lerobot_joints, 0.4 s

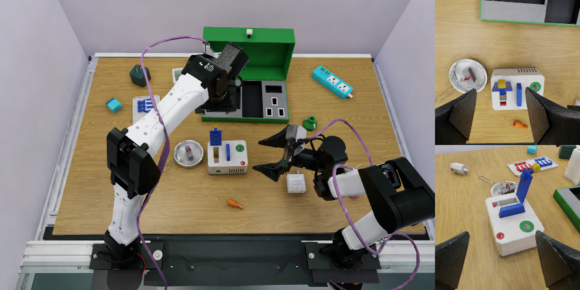R joints 17 89 18 73 -58 2, 259 -73 134, 25 97 1, 97 -25 0, 82. L joints -40 116 121 -71 -20 -37, 372 56 199, 51 2 -86, 4 -100 0, 60. Camera -172 50 947, 49 0 -87, 0 -100 0
{"right_j1.pos": 17.4, "right_j2.pos": 89.4, "right_j3.pos": 18.1, "right_j4.pos": 73.3, "right_j5.pos": -58.5, "right_j6.pos": 1.7, "right_grip.pos": 99, "left_j1.pos": -39.8, "left_j2.pos": 116.1, "left_j3.pos": 121.4, "left_j4.pos": -71.4, "left_j5.pos": -20.0, "left_j6.pos": -37.0, "left_grip.pos": 72}

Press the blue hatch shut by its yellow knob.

{"right_j1.pos": 17.4, "right_j2.pos": 89.4, "right_j3.pos": 18.1, "right_j4.pos": 73.3, "right_j5.pos": -58.5, "right_j6.pos": 1.7, "right_grip.pos": 100, "left_j1.pos": -39.8, "left_j2.pos": 116.5, "left_j3.pos": 121.7, "left_j4.pos": -71.7, "left_j5.pos": -19.8, "left_j6.pos": -37.1, "left_grip.pos": 72}
